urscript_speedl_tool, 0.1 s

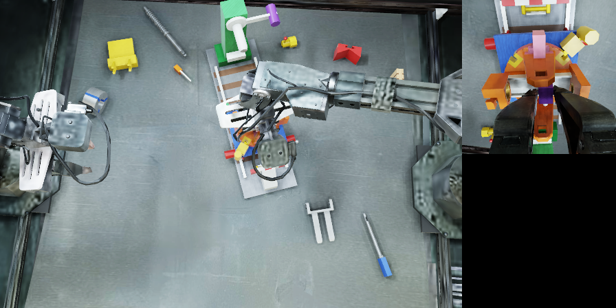R 52 840 283, -1 100 2, -97 -1 -23, 15. L -237 730 179, 48 88 -4, 5 2 100, 33. Camera 948, 1 97 25, 100 -1 0

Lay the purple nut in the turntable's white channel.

speedl(in_tool([-0.004, 0.008, -0.012, 0.00, 0.00, 0.00]), a=5) # right
rq_move(255) # right
speedl(in_tool([0.000, 0.000, 0.000, 0.00, 0.00, 0.00]), a=5) # left
rq_move(122) # left
